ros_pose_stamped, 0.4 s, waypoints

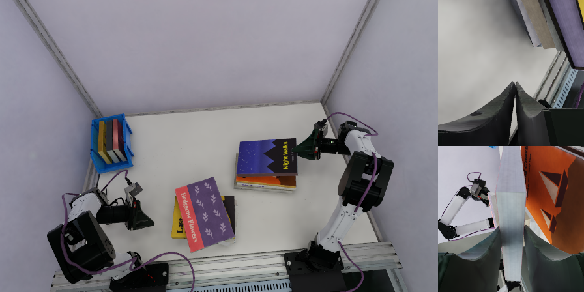R 374 -300 167, 39 88 -28, -5 -29 -96, 23. L 167 262 86, 17 -83 -53, -59 -51 63, 0. Camera -101 14 976, 54 -2 -84, -7 -100 -2
right_pose: {position: {x: 0.3741, y: -0.3003, z: 0.1674}, orientation: {x: -0.789, y: 0.137, z: -0.144, w: 0.581}}
right_gripper: {position: 0.0233}
left_pose: {position: {x: 0.1666, y: 0.2619, z: 0.0856}, orientation: {x: 0.841, y: -0.236, z: 0.221, w: 0.434}}
left_gripper: {position: 0.0000}

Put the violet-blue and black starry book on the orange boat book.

right_pose: {position: {x: 0.3739, y: -0.2987, z: 0.1751}, orientation: {x: -0.782, y: 0.141, z: -0.138, w: 0.591}}
right_gripper: {position: 0.0000}
left_pose: {position: {x: 0.1665, y: 0.2619, z: 0.0854}, orientation: {x: 0.842, y: -0.232, z: 0.220, w: 0.434}}
